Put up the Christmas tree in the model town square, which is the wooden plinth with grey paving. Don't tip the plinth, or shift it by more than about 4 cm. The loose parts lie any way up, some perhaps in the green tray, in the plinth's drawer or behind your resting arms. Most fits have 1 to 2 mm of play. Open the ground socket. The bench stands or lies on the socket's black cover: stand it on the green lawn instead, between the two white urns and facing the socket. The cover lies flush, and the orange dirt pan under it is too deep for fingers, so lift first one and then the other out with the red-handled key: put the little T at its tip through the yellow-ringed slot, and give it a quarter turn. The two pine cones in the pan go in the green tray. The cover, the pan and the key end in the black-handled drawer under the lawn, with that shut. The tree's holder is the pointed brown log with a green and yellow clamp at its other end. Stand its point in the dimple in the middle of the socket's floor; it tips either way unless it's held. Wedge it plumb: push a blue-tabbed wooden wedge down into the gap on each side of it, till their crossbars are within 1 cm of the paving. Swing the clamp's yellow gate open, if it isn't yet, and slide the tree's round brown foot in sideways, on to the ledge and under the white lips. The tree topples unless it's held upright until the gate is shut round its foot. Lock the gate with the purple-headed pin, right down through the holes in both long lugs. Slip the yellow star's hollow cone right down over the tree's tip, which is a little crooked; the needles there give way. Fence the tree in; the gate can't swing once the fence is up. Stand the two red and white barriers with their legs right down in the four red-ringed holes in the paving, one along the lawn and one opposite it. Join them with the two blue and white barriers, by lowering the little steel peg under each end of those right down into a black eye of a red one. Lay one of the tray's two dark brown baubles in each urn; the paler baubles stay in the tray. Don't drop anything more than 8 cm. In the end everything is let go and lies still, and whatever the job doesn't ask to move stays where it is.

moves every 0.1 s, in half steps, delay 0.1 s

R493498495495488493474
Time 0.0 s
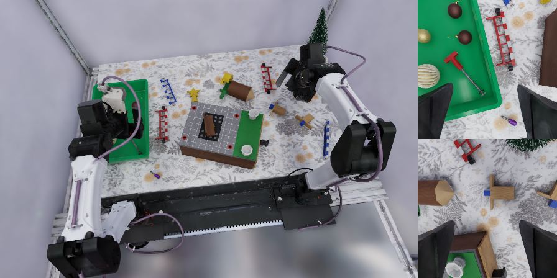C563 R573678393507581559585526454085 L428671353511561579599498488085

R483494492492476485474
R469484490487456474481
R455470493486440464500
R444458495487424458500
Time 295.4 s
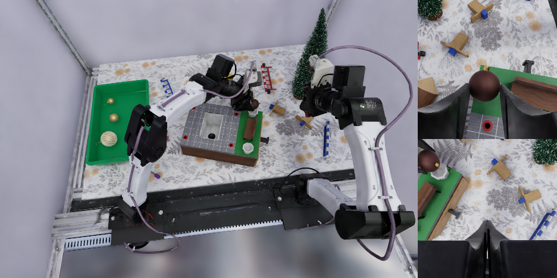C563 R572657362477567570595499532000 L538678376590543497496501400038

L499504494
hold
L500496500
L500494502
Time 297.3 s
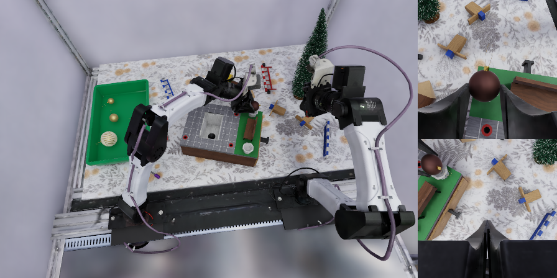C563 R572657362477567570595499532000 L538680376591541496495502400038

L496516498
L496516498
L498514498
L498514498
L498512498
L498510500
L498508502
L500504502
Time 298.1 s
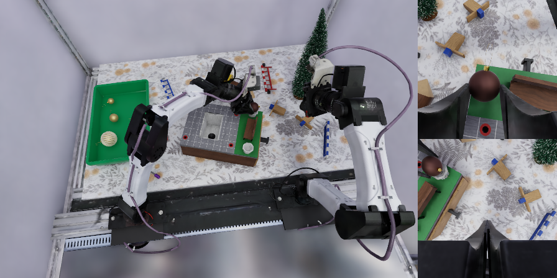C563 R572657362477567570595499532000 L538681376591542495494501400038

L500504502
L500504502
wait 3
L500502500498500502517
L500502500498500502517
L500500500500500502517
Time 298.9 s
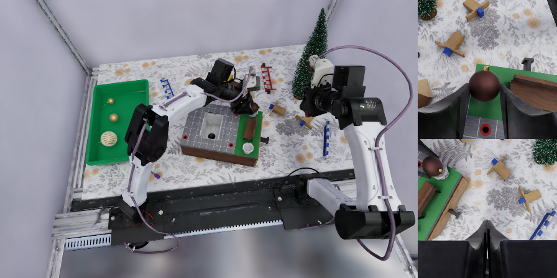C563 R572657362477567570595499532000 L538682376591542495494501400052

L500496502
L502490502
L502490504
L502490504
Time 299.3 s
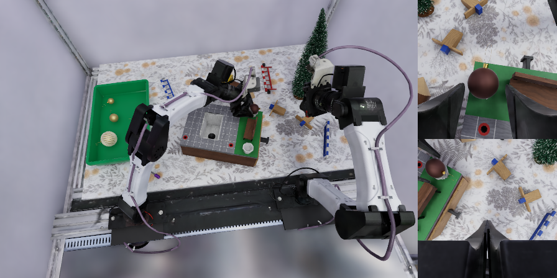C563 R572657362477567570595499532000 L538683375590543495494500400054

L487482505
L474476501
L450460500498500500500
L427440501
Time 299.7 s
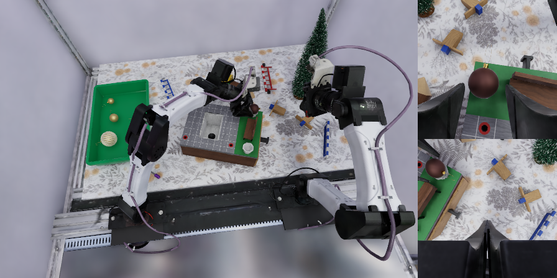C563 R572657362477567570595499532000 L536683376590544495494500400054

L383434500499496508500
L351426497500494514500
L330434488502492518500
L321452485499492522500
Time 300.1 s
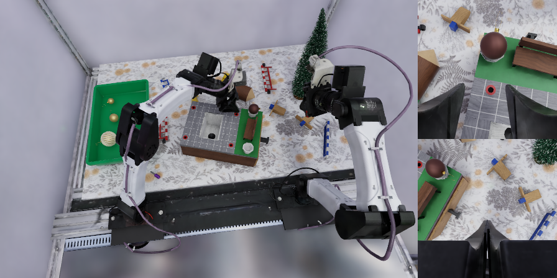C563 R572657362477567570595499532000 L518677380586551500500499400054

L316486476496492530500
L313516466492492535500
L315536464490492537500
L317544464490492537500
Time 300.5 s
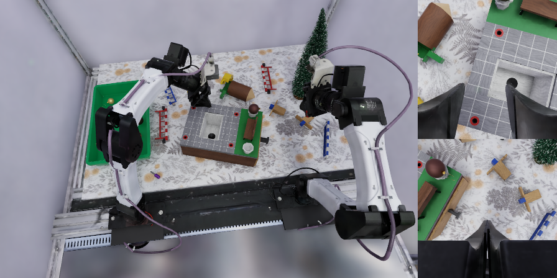C563 R572657362477567570595499532000 L491676381579562505508499400054

L320544469492492535500
L322544471494492534500
L324544471494492534500
L326540471496492534500
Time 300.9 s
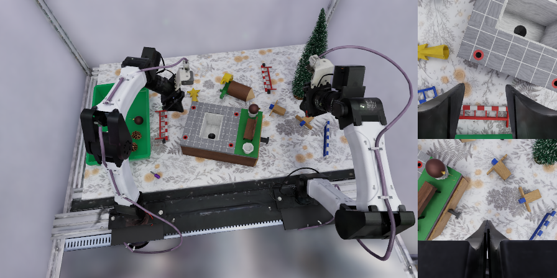C563 R572657362477567570595499532000 L464684381567574508515497401054

L328538474496492534500
L328542472494490534500
L330544472492490533500
L330550470488490533500
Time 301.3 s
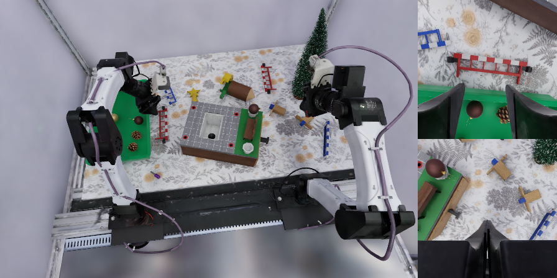C563 R572657362477567570595499532000 L437689382554583515523502403054

L342554475489490529500
L351558480487490527500
L404560493492492519500
L451556504496496514500
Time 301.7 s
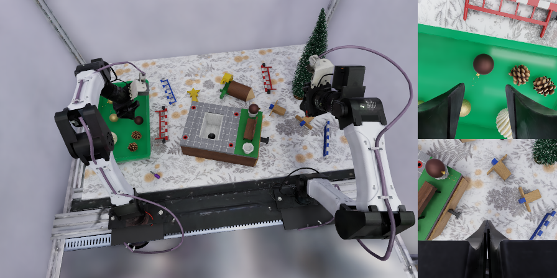C563 R572657362477567570595499532000 L414697381542590515531502405054

L492538501497500506500
L509528491
L512522481492502499500
L511520479490502497500
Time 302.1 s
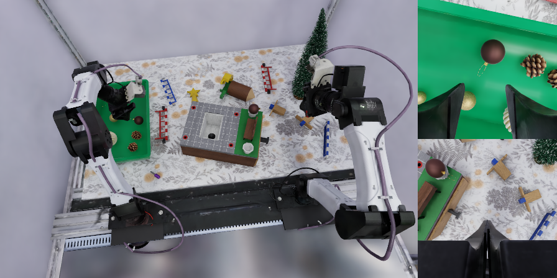C563 R572657362477567570595499532000 L412699382539591517531504405054

L508516481492500497500
L508514481492500497500
L508514481492500497500
L508514481492500497500
L508512483492500497500
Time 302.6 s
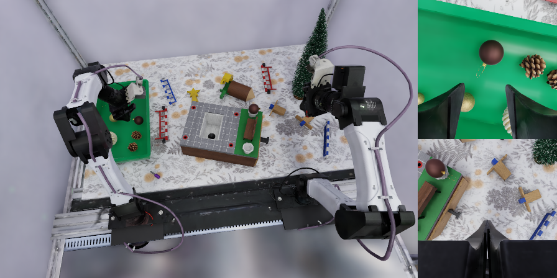C563 R572657362477567570595499532000 L412700381539591516531503405054

L508508487
L505504493
L505502495
hold
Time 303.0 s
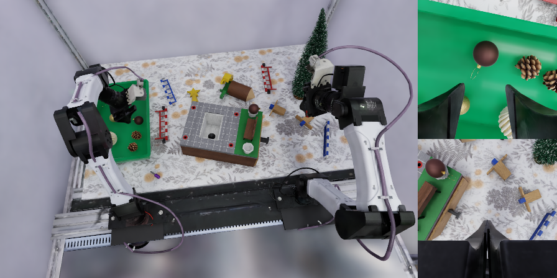C563 R572657362477567570595499532000 L412701380540591514531501405054

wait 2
L511518513504498500500
L519538528508498501500
L527554527508498501500
L527558527508498501500
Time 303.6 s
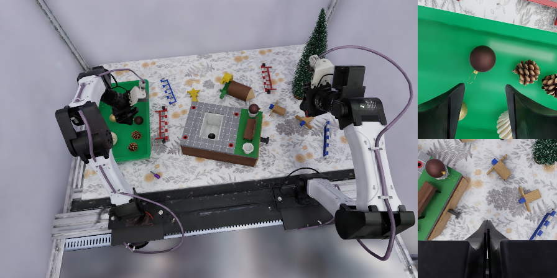C563 R572657362476567570595499532000 L415706381540591513530501405054

L518552522504496500500
L512544518
L505526513502496500500
L502514504500498500500
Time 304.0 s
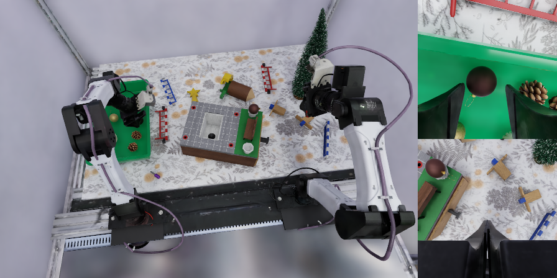C563 R572657362476567570595499532000 L419713381540591513530501405054

L500506504
L498504504
L498504504
L498504504
L498504504
L498504504
L498504504
L498502504
